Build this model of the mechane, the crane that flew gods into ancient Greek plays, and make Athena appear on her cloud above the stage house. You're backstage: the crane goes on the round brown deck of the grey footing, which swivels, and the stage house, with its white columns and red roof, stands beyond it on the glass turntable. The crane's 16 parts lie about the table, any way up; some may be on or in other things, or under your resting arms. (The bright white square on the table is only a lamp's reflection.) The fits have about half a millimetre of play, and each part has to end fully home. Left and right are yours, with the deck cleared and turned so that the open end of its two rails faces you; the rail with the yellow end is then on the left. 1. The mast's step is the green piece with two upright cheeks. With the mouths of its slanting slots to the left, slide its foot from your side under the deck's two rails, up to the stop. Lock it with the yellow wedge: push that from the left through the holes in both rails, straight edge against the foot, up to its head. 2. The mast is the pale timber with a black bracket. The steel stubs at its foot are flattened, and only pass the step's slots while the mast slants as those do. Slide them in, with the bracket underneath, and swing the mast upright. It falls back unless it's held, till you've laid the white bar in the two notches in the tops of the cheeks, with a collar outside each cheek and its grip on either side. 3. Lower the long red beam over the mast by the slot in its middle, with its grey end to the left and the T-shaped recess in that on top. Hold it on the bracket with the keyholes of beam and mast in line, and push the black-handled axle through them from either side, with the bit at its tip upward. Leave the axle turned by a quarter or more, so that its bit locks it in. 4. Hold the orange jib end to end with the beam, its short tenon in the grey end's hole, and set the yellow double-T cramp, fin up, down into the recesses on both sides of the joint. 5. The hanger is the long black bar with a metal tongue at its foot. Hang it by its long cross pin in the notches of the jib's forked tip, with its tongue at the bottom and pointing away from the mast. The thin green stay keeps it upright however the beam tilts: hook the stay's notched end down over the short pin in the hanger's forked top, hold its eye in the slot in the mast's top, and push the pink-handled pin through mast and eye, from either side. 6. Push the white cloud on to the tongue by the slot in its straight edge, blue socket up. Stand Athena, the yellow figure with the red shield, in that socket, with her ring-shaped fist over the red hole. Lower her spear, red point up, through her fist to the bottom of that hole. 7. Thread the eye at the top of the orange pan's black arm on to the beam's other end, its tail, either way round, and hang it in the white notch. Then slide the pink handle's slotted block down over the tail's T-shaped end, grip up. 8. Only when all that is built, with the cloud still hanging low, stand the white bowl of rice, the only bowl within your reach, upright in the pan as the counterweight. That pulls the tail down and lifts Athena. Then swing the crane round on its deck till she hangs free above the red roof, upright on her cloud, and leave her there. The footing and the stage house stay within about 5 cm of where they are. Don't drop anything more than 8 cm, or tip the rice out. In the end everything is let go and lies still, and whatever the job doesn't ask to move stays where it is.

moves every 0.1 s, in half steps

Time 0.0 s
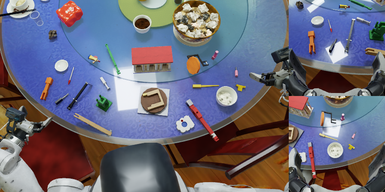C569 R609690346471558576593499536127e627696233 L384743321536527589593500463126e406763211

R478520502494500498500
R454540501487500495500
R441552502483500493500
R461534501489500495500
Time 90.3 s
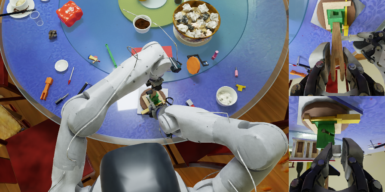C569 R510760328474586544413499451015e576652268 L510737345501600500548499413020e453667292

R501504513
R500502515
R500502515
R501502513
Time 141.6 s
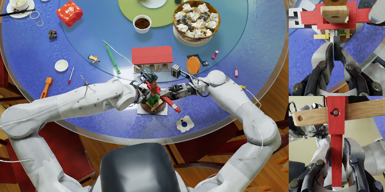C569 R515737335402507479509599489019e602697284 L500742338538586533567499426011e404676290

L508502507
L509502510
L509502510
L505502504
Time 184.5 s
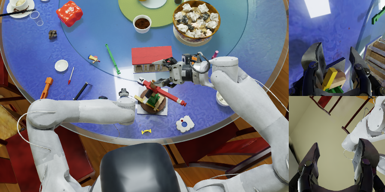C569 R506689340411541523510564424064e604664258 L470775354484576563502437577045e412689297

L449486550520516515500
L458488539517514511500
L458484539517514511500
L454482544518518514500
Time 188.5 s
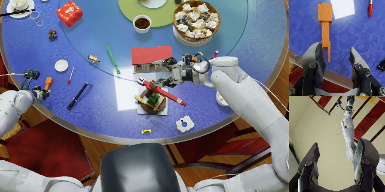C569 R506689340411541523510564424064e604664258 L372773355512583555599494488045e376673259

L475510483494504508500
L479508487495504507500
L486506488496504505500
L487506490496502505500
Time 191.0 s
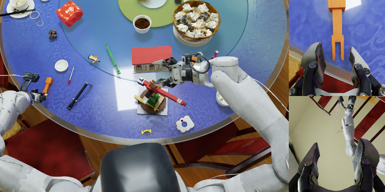C569 R506689340411541523510564424064e604664258 L366781354508586550599501483045e378676264

L504512510
L503512510
L503510510498500499500
L503504508
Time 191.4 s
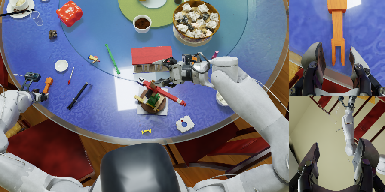C569 R506689340411541523510564424064e604664258 L366783355508587549599500483045e378677267

L503504508
L501508507
L503508508
L503504508501500498460
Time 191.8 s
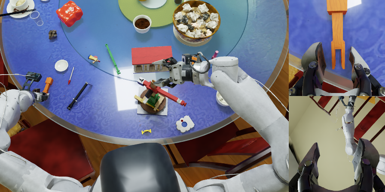C569 R506689340411541523510564424064e604664258 L366785356508587549599500483039e379678268

L502500505503500499460
L501498503503500499468
L502500501500500500477
L502500501500500500477
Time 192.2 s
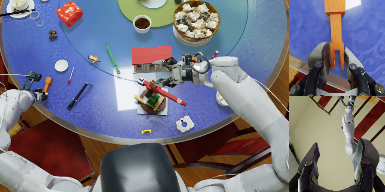C569 R506689340411541523510564424064e604664258 L366785356508587549599500483024e379678268

L502498501500500500477
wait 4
R489508491514494497500 L500478500
R475518483528486494500 L500456500
R468524474531482493484 L499442502
R468524474531482493484 L499442502
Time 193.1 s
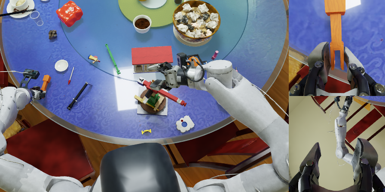C569 R502693337411540523520577440056e605665259 L366776356508587549599500483024e378674264

R469520474528484494489 L525450493505512498490
R472520478526486495500 L551458486510522497490e479488450
R479516483520488498500 L549470486508520497490e479496457
R481516484519488497500 L555468488509520495490
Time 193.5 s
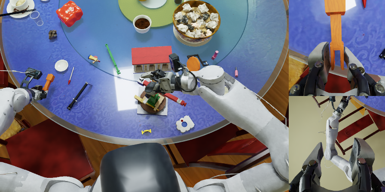C569 R497696333410539522527586457050e605666260 L374769354516584552595501470024e375672257

R477518482524488495500 L560464486509526495490
R479516483519490495500 L551470486507522494490
R477516482519488495500 L548468487508520497490
R476518484524488495500 L557466482510524497490
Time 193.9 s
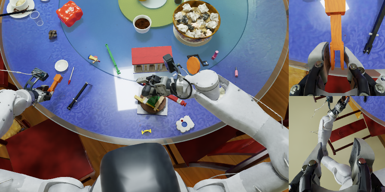C569 R493699330410538521533591475050e604666261 L385762350526581552589501454024e374670251

R479518483519490497500 L551470486508522497490e488506467
R479518483519488495500 L551470486509522495490e487510469
R475520481524486495500 L560462486510526496490
R477516482519488495500 L551466486508522497490
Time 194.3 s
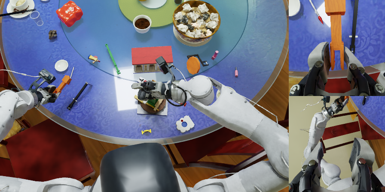C569 R489702327410538520537593493050e603666262 L396756347537577551580502440024e372671245

R479518483519490495500 L551468486508520497490
R477518482524488495500 L556466484510524496490
R480518481519488495500 L551470486509522495490
R479518483519490495500 L549470486508522497490
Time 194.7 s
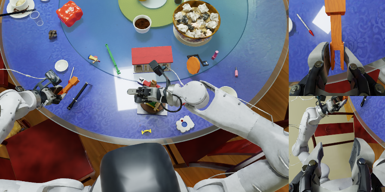C569 R485705324409538519540591510050e602665263 L406750344546574549569504428024e371670242

R476520484524488495500 L557466482508526497490
R479518483519488495500 L551468486508520497490
R489510491508494497500 L550468488508520497490e494512489
R495504496 L559464483510526497490e493514491
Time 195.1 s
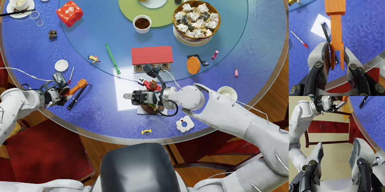C569 R482707322409538518541588522050e600664264 L416744340555571544556507418024e371671240

L551466486510522497490
L553464487509522495490
L559464483509526495490
L551470486508522497490
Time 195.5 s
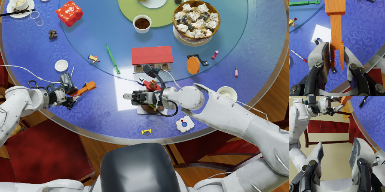C569 R482708322409538518541588522050e600664264 L427737337564567538542512410024e370672240

L549470486508522497490
L557466482510526497490
L551468486508522497490
L552468484508522497490
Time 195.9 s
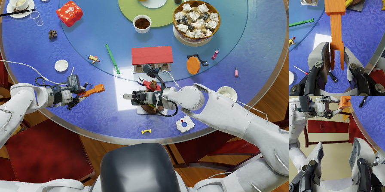C569 R482708322409538517542588522050e600664264 L437731334571563531527516405024e371671242

L557466482510526497490
L550470484507522499490
L550472484507522499490
L553470483508524497490
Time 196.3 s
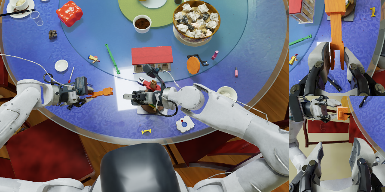C569 R482708322409538517542588522050e600664264 L448725331576561522511522403024e372669245

L548472483505522498490
L527484492503512499490
L521486496504510500490
L522486494504510500490
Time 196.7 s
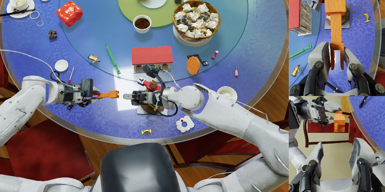C569 R482708322409538517542588522050e600664264 L454721329579559516502524403024e374667247

L525484493504510500490e515478511
L520488493503510499490e516476509
L513492495503508499490
L510494497
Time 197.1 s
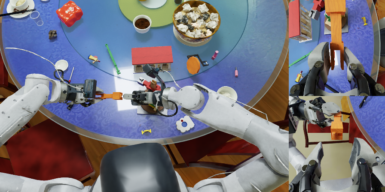C569 R482708322409538517542588522050e600664264 L458719327580559513496527404024e377664249

L512492498501504498490
L512492496502506501490e515480506
L510494497502506501490e517476505
L507494499
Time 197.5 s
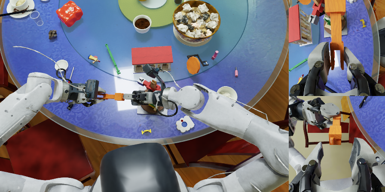C569 R482708322409538517542588522050e600664264 L460718327581558510493527404024e379661250

hold
hold
hold
hold
R484504502
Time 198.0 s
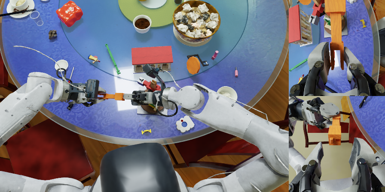C569 R481708322409538518542588522050e599664265 L460717327581558511493527404024e379661250

R472508506
R470506505499502497500
R482502506
R485502505
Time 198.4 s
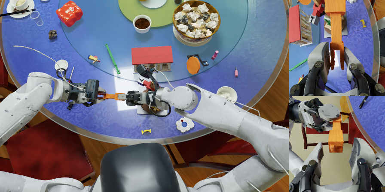C569 R476709322410540518543588522050e595662267 L460717327581558511493527404024e379661250

R486504507
R485502505
R488502504
R488502504
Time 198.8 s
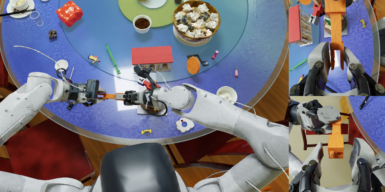C569 R473711323410540518543587522050e593662269 L460717327581558511493527404024e379661250

R487502505
R489502506
R496500505500500500460
R501498503500500500460
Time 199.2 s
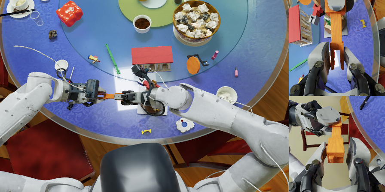C569 R472711323410540518543587522032e591662270 L460717327581558511493527404024e379661250

R501496503500500500464
R501498503500500500475
R501498503500500500475
R501498503500500500475
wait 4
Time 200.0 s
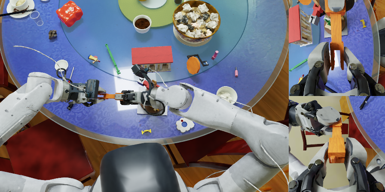C569 R472711323410540517543587522026e591662270 L460717327581558511493528404024e379661250

L500502500500502500516
L500502500500502500516
L500500500500500500513
hold
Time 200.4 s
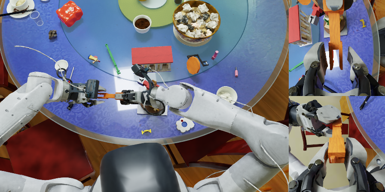C569 R472711324410540518543587522026e591662270 L460718327581558510492527404038e379661250

hold
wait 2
L484488498
L467476497
L457468500
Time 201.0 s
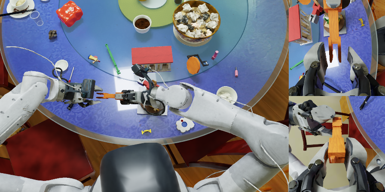C569 R472711324410540518543587522026e591662270 L456715326581558510492527404038e378661248

L458466498
L458466498e530448474
L453472498
L469486502
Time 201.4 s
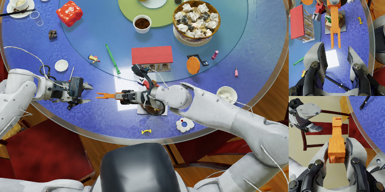C569 R472711324410540518543587522026e591662270 L449708325581558510492528404038e381655243

L488496504
hold
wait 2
R501506503514494497490
R503512503527488492490
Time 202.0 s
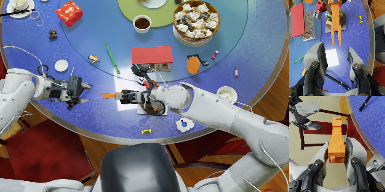C569 R472712324410540518544585530026e591662270 L448708325581558510492528404038e382654243

R505518504531486489490 Le524474499
R504516506532486489490 Le530466500
R503516508532486489490 L496506500
R503516508531486489490 L496504500
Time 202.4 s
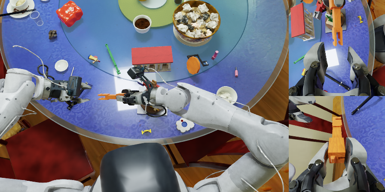C569 R473715325411543518545571553026e589660270 L448708325581558510492527404038e386650243

R505516509531486489490 Le527476502
R505514509533486488490 Le537468504
R503514508533486488490 L497504501
R504514506532486489490 L497504501
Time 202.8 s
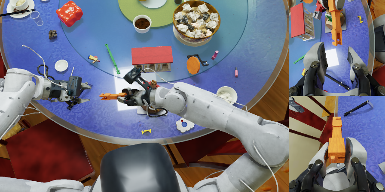C569 R474718326413546519544552573026e586658270 L448708325581558510492527404038e391646244

R506516507531486489490 Le526480504
R504518506531486489490 Le536474506
R502518505532486489490 L496506500
R505518504531486489490 L498506499
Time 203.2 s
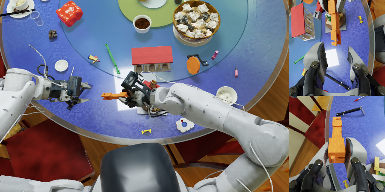C569 R474722327415548521538529588026e584657270 L448708325581558510492528404038e395643245

R505518504531486489490 L500502500e526484504
R504516506531486489490 Le534480507
R503518503531486489490 L498506499
R503518503532486489490 L497504501
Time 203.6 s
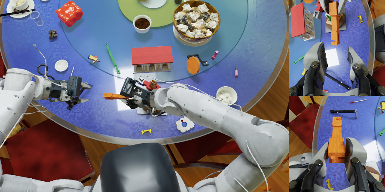C569 R475725329416549524530505595026e582656269 L448708325581558510492528404038e399640246

R504518502531484487490 Le526488506
R505518504531486487490 Le531484508
R504516506532486489490e498502504 L513530505511500489500
R505518504531486489490e500504506 L530552512521500476500
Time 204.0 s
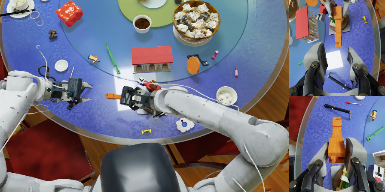C569 R476728330418550527518479596026e581655270 L450711327584553514494535407038e401640248

R503518503530486491490 L538566507518502471500
R503518503531486489490 L543562507521504470500
R502514501516492492490 L527538502511504483500
R503512503518492494490 L525540502511504483500
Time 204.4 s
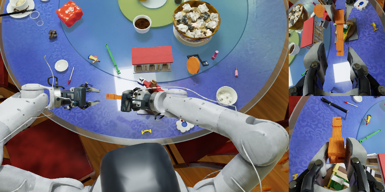C569 R477731330419550529509461592026e580655270 L456721329592536518499548412038e392649255

R504512506527486492490 L534546512521504476500
R504512502516492492490 L523540503509502482500
R502512501516494493490 L523532503509502484500e473550528
R501510503520490493490 L525530508516502483500e474556532
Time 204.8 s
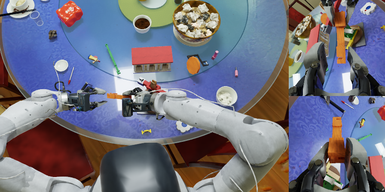C569 R477733331419550531500447585026e578655270 L461728330596521520504558418038e387658263

R502512501516492493490 L524536505511502483500
R501508503510496496490 L516524502507502488500
R502508501510494496490 L514520503506500492500
R502506501512494496490 L511518505507500492500
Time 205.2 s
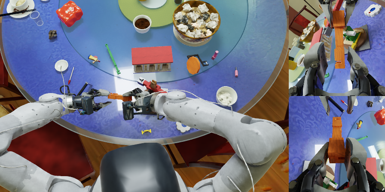C569 R478734332419550532494440580026e577654270 L464733331597512521509562422038e385666268

R502506501510496497490 L512516503507502492500
R500506500508496497490 L510514502505502493500
R502506501508496497490 L508512501504500495500
R500504500506498496490 L507510503504500495500
